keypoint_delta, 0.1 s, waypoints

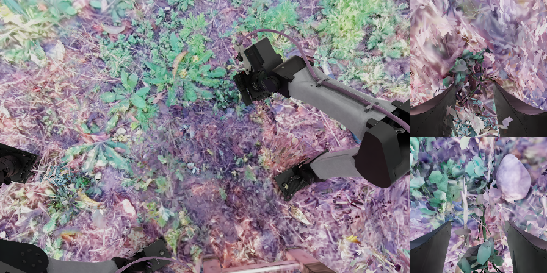R 152 715 267, -17 94 30, 88 1 47, 66. L -572 723 31, -43 88 18, 35 -1 94, 44. Camera 940, -1 99 17, 100 1 0

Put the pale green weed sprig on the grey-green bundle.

R501512499510503501503501495 L499510495486503453517501536
